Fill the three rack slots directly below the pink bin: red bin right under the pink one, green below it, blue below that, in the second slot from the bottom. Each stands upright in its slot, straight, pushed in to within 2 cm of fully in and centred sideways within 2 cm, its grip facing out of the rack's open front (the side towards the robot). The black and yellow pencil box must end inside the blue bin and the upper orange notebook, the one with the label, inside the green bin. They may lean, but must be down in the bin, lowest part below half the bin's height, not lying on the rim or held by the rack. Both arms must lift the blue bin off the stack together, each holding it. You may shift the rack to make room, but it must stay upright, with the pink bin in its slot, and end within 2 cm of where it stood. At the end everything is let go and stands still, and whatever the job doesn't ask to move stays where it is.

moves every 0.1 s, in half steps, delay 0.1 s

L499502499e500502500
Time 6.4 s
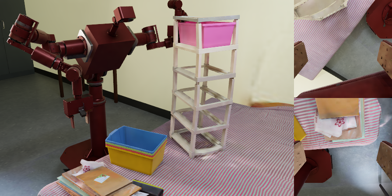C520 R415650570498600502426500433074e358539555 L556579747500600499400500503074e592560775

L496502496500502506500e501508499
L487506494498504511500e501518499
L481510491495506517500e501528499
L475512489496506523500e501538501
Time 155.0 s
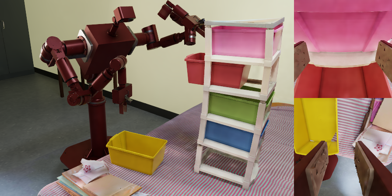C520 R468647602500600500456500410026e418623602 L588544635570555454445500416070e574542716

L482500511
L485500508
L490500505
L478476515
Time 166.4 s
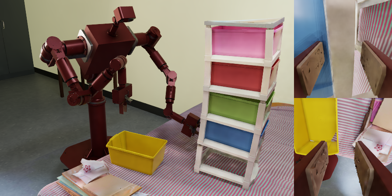C520 R468647602500600500456500410026e418623602 L596697631580529448475596515030e547627722

L500496500500500500478
L501496501500500500478
L509472505506504508477
L516450509514506518490
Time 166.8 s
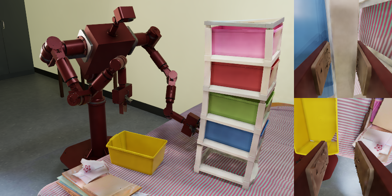C520 R468647602500600500456500410026e418623602 L596696632579532447473595517024e550626723

L508464515506506511490
L504482522500504500490
L490498526500504500478
L484504526501504501479
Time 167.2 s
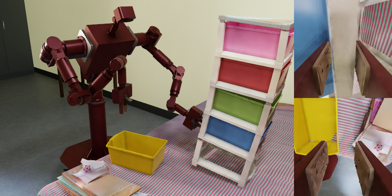C520 R468647602500600500456500410026e418623602 L598689636575538446469593521022e562620730

L489500525501506499478
L491498525
L493498520501504499490
L491498522
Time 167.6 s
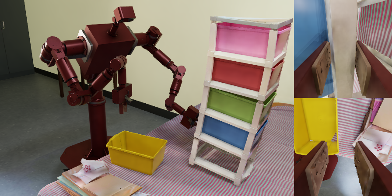C520 R468647602500600500456500410026e418623602 L594690641573539444469592523023e565621736

L490498523500504500490
L489498525499506499490
L490498523500506497490
L489500525501506499490
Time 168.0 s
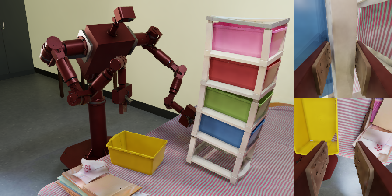C520 R468647602500600500456500410026e418623602 L591690646571539441469592524023e567621741

L490498526
L494498522500504500490
L491498522
L491498525501504499490
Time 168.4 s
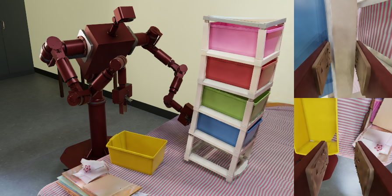C520 R468647602500600500456500410026e418623602 L589690651569539439470592525023e569620746

L490500526501506499490
L490500526500506500490
L490498526499506499490
L491498525
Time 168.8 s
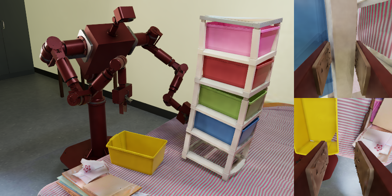C520 R468647602500600500456500410026e418623602 L587690656567539436471592526022e571620751

L493498520501504499490
L494498522
L493498526500504500490
L492498527500506500490
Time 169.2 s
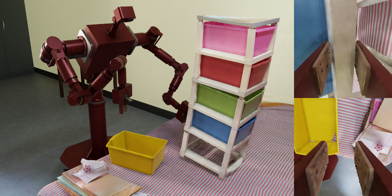C520 R468647602500600500456500410026e418623602 L585690661565539435472592527022e572620756

L493498526
L493500526501504499490
L493500526500506500490
L496498523
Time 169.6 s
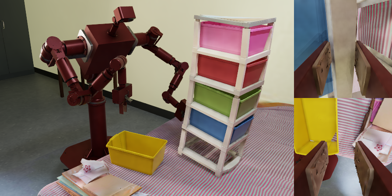C520 R468647602500600500456500410026e418623602 L583690667563539433473592528022e573619761

L493498523500504497490
L493498526500506497490
L494500527
L494498524500504500490
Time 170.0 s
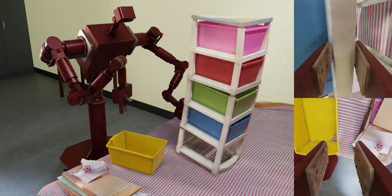C520 R468647602500600500456500410026e418623602 L582690672561539430474592528022e574617766

L493498526500506500490
L494498527
L496500523501504499490
L496500523500506500490
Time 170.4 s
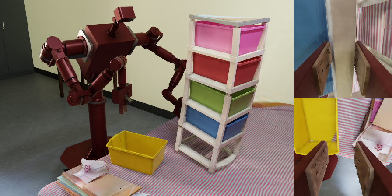C520 R468647602500600500456500410026e418623602 L580690678558539429475592529022e575616771

L497498527
L496498529501504499490
L494498527501506499490
L496500529499506499490
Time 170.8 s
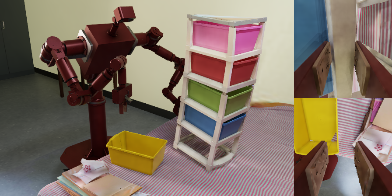C520 R468647602500600500456500410026e418623602 L579690683556539427475592530022e575614776

L496498526499506499490
L496498523
L498498523501504499490
L497500527501504499490
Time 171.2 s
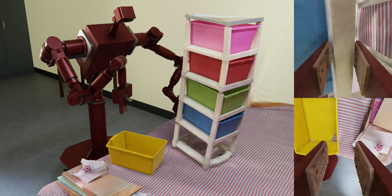C520 R468647602500600500456500410026e418623602 L578690689553539425477592531022e576612781

L497498527500506500490
L497498527
L499500526500504497490
L499498526499506499490
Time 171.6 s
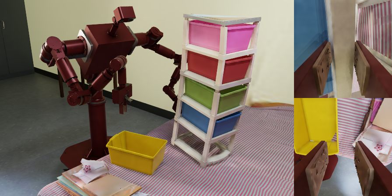C520 R468647602500600500456500410026e418623602 L577690694550539423478592532022e576610785

L498498523
L499498513
L499498513501502499490
L502498515501504499490
